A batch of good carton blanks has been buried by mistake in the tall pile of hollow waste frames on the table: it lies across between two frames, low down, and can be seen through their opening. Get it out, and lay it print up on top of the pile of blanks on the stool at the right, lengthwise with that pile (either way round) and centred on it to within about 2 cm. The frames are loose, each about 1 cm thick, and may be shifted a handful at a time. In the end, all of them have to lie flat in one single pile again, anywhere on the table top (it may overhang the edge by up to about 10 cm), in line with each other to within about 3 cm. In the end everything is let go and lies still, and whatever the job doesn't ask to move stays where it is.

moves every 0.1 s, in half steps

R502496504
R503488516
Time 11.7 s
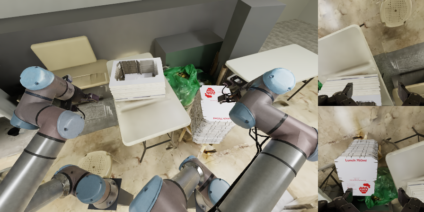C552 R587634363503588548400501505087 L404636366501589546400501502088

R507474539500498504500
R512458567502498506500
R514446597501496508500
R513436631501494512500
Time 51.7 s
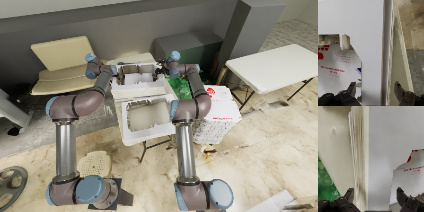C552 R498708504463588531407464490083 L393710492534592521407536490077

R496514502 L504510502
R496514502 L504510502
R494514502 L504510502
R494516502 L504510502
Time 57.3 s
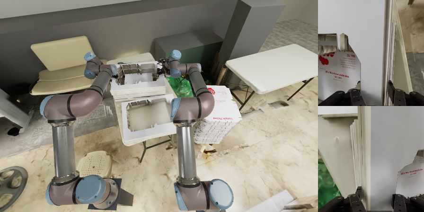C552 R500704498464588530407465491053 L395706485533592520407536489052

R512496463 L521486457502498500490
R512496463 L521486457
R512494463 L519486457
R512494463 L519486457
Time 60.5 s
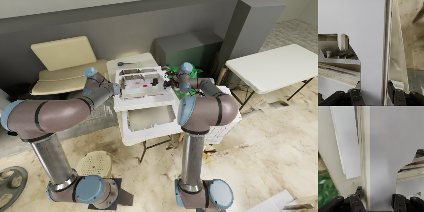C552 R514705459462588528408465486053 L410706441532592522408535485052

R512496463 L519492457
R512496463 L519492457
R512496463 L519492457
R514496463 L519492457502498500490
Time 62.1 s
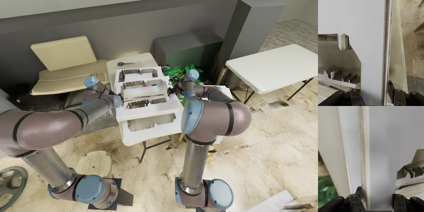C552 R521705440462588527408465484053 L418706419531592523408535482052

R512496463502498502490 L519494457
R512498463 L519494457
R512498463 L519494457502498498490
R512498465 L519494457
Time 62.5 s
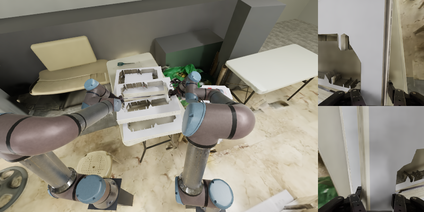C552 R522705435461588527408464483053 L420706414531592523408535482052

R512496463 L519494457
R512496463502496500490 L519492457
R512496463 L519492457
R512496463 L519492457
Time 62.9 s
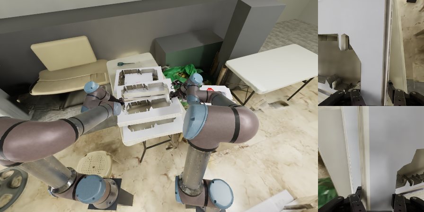C552 R524705431461588527408465482053 L422706408531592523408535481052

R512498463 L519494457502498500490
R512498463 L519494457
R512498463 L519494457
R512498463 L519494457
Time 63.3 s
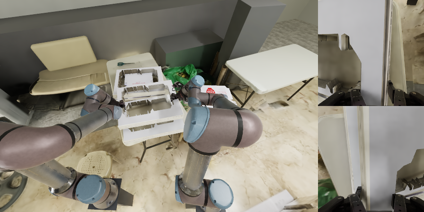C552 R526706426461588526408465482053 L423707403530592523408535481052

R512498465 L519494459
R512498463500498502490 L519494457
R512498463 L519494457502498498490
R512498465 L519494457
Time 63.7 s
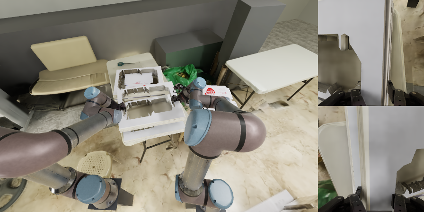C552 R528706421461588526408465481053 L425707398530592523408535480052

R512504465 L517500459
R512510465502498502490 L517506459
R512514467 L516508463
R510520473 L514516469
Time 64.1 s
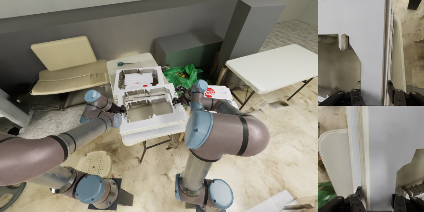C552 R529707417460588526409464481053 L427708392530592523409535480052

R507524478 L512520477
R505528484 L509524483
R503526490500498500490 L507524486
R502526494 L507524492
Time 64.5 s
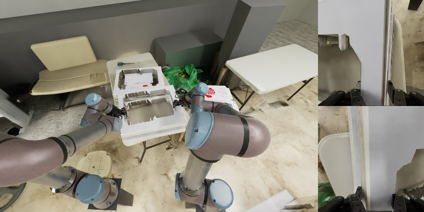C552 R530710414460588526409464480053 L428711390530592524409535480052

R500528496 L504524496
R500528498 L504522498
R500526500 L504520500
R500524502 L504518502
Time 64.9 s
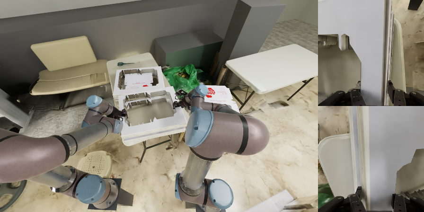C552 R530713414460588526409464480053 L428714389530592524409535480052

R500522502 L504516502
R500518502 L504512502
R500516502 L504512502
R500516502 L504510502
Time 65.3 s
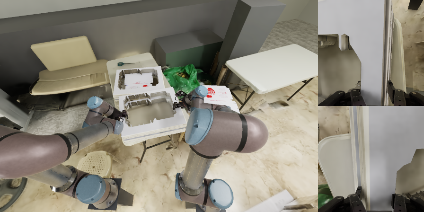C552 R530715414460588526409464480053 L428716389530592524409535480052

R500514502 L504508502
R500514502 L504508502
R500512502 L504506502
R500512502 L504506502
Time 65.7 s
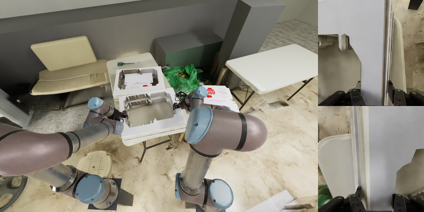C552 R530717414460588526409464480053 L428718389530592524409535480052

R500510502 L504506502
R500510502 L502504502
R500510502 L502504502
R500510502 L502504502
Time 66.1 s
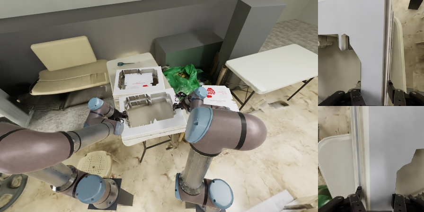C552 R530718414460588526409464480053 L428719389530592524409535480052

R500510502 L502504502
R500510502 L502504502
R500510502 L502504502
R500510502 L504504502
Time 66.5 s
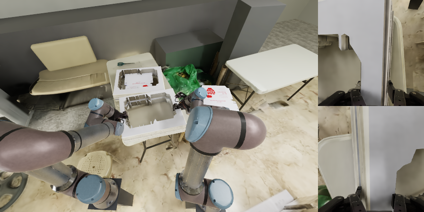C552 R530719414460588526409464480053 L428720389530592524409535480052

R500510502 L504504504
R500508502 L504502504
R500506502 L502500504
R500504502 L502498502
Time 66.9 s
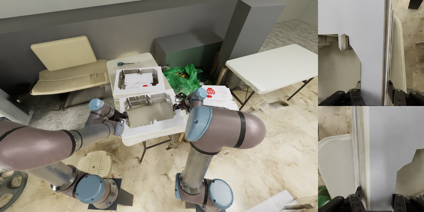C552 R530720414460588526409465480053 L428721389530592524409535480052

L502496502
L502496502
L502496502
L502496502
L502496502
L502496502
L502496502
L502496502
L502496502
L502496502
L502496502
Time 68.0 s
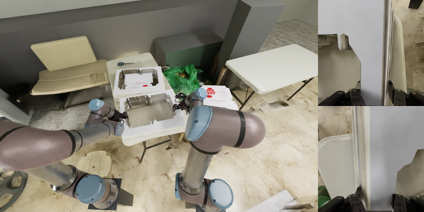C552 R530720414460588526409464480053 L428721389530592524409535480052

R500498502500500500531 L502496502500498498525
R500498502500500500531 L502494502500498498525
R502488502500500500531 L500486502500498498525
R504480504500500500531 L498478500500498500525
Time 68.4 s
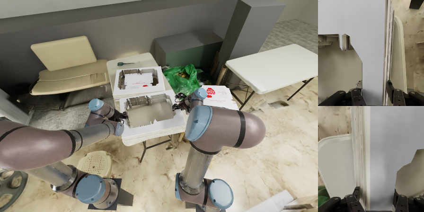C552 R530720414460588526409464480069 L429720389531592524409536479058

R508472505500500500522 L494470500502500500527
R512464505502500500507 L488468497500500502511
R514462505 L486466497
R516462505 L484464497
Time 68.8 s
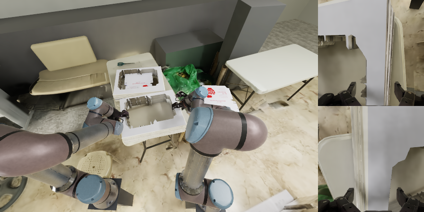C552 R531716414459588526409464480083 L428717389531592525409536480077

R518462505 L482464497
R520462505 L480464497
R516470505 L484472497
R512480505 L488482499
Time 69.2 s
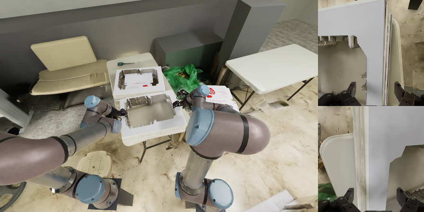C552 R532712414459587526409464480083 L426713389531592524409536480077

R510488505 L492490499
R506492502 L494494500
R506494502 L496496500
R504496502 L496498500
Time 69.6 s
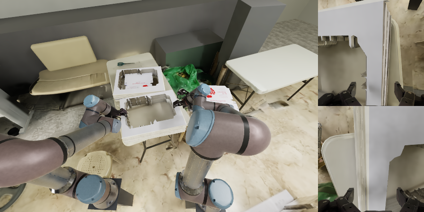C552 R533711414459587526409464480083 L426712389531592524409536480077

R504496502
R504498502
hold
hold
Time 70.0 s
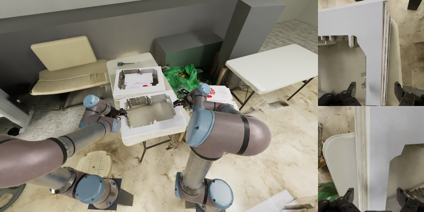C552 R533711415459588526409464480083 L425712389530592524409536479077

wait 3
R498500506
R497496522
R495490548
R491486580498502502500
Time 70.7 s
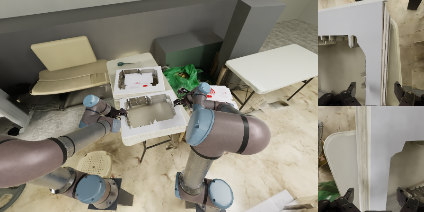C552 R533710417460588527409464480083 L425712389530592524409536479077

R485480613
R479476643498506504500
R469472668498506504500
R462472688498508506500
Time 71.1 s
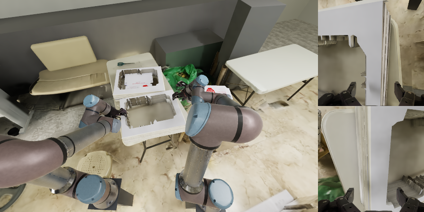C552 R531707433459587527409463482083 L425711389530592525409536479077

R451474701500508506500
R440478707500508506500
R428484708500508506500
R418490703497506508500
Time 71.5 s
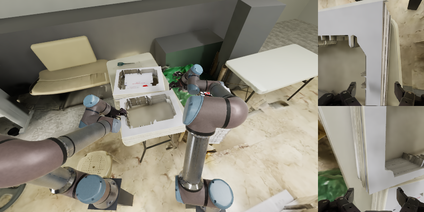C552 R525704458458586528409461485083 L425711389530592525409536479077

R411496693497506508500
R406502680497506508500
R403508662497506508500
R402512644497506508500
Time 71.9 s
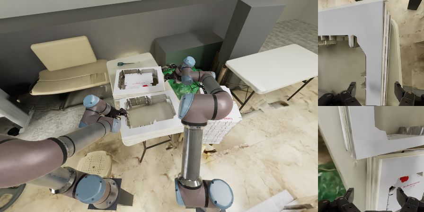C552 R515703481456585529410458487083 L425712389530592525409536479077

R406516624498506506500
R411518602498506506500
R420518581498504506500
R434516562500504504500
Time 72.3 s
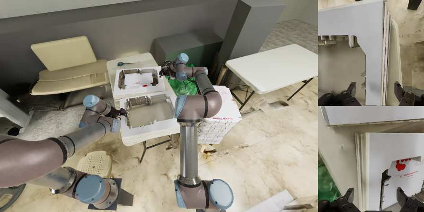C552 R505704494455584529411456490083 L425712389530592525409536479077

R451514543
R466512526
R479510513
R488508505
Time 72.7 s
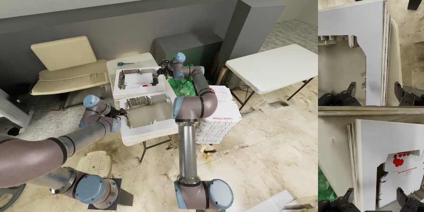C552 R501705498454584530411455491083 L425712389530592524409536479077

R492506501
R494506500
R496506500
R496506500
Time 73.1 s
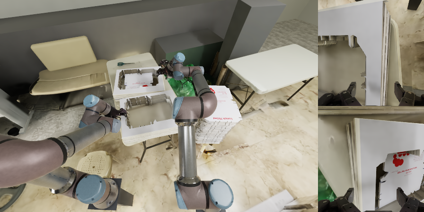C552 R500706499454584530411455491083 L425712389530592524409536479077

R498504500
hold
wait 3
L501494514
L503476550
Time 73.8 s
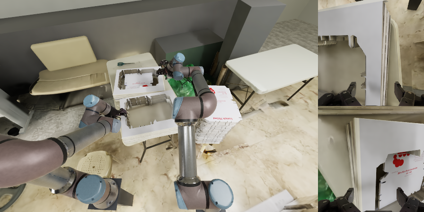C552 R500706498454584530411455491083 L426712389530592524409536479077

L501452600500502498500
L498430648500504496500
L494416676500506496500
L488414678500506496500
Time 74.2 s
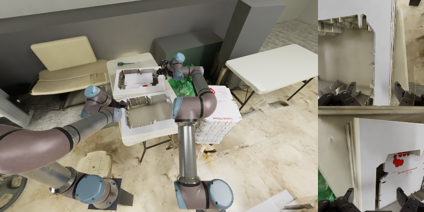C552 R500706498454584530411455491083 L426705404532592524409536481077

L488428648
L489450604
L492470562
L496484534
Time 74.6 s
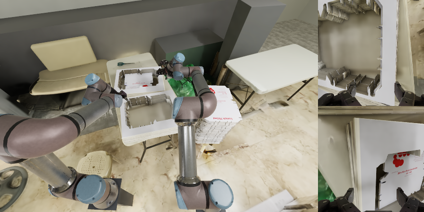C552 R500706498454584530411455491083 L424698418533592523409537482077

L497492516
L499494508
L500496504
L500498504
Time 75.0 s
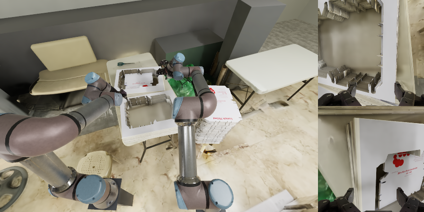C552 R500706498454584530411455491083 L424697419533592523409537482077

hold
hold
hold
L498500506
L496496528
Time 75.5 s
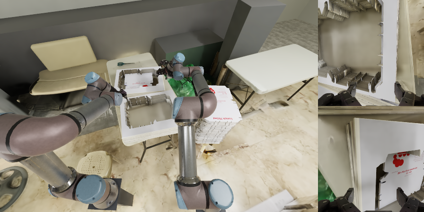C552 R500706498454584530411455491083 L424697420533591523409537482077

L490492561498502498500
L481490603
L471490642498504496500
L456494676500506496500
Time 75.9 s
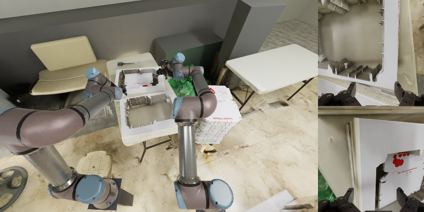C552 R500706498454584530411455491083 L422696431534591523409538483077

L443500699500508494500
L428510712500508494500
L416522717501508492500
L404534710503508492500
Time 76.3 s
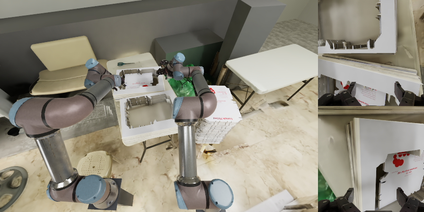C552 R500706498454584530411455491083 L414696456537590522410541486077

L395546698503506492500
L390554677503506492500
L394558653502506494500
L402556626502504494500
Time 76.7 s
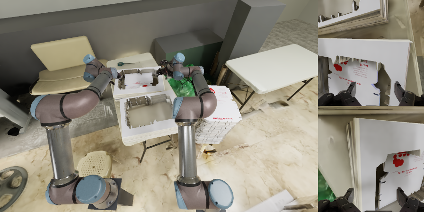C552 R500706498454584530411455491083 L402702478541589522411544489077

L415550597502504494500
L437540568
L459528541
L476518522
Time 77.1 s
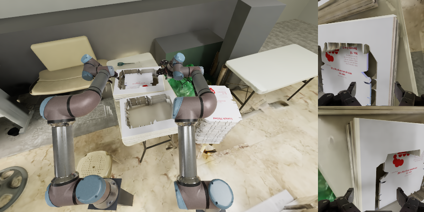C552 R500706498454584530411455491083 L394707488543588522411545490077

L487510511
L494506506
L498502502
hold
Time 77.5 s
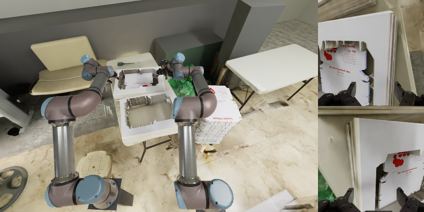C552 R500706498454584530411455491083 L392708489543588522412546490077

hold
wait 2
R498510504 L502510502500500500506
R495522508 L502520504500500500506
R493532512 L502532506500500500506
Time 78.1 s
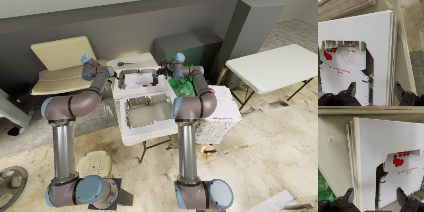C552 R500707499454584530411455491083 L392709489543588522412546490078

R491542513 L502540506500500500506
R489546515 L501544508
R489546515 L503544508
R491536511 L504536506
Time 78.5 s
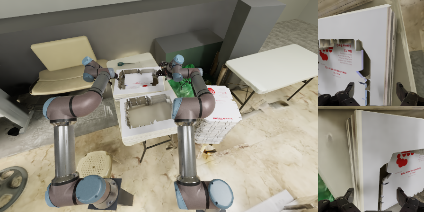C552 R499711500454584530411455491083 L392713490543588522412546490083

R491536511 L504534506
R493534512 L504532504
R493532510 L504530504
R493532510 L504528504
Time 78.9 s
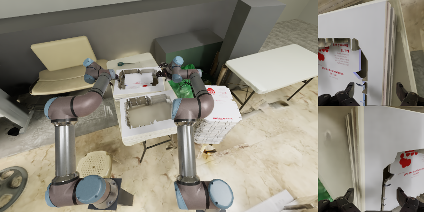C552 R498715502454584530411455491083 L392717491543588522412546490083

R493530510 L506528504
R493528510 L504526504
R493526508 L504524504
R495524508 L504524504
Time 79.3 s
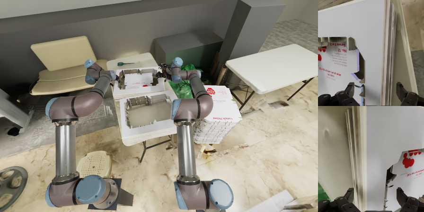C552 R498718503454584530411455491083 L393720491543588522412546490083

R496524506 L504522504
R496522506 L504520504
R496520506 L504518502
R496518506 L504516502
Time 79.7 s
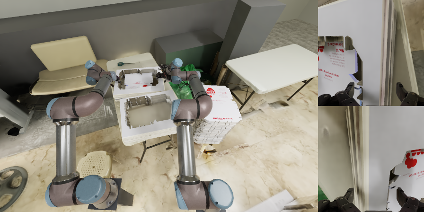C552 R497720504454584530411455491083 L393722491543588522412546490083

R496516504 L504514502
R496514504 L502512502
R496514504 L502512502
R496514504 L502510502
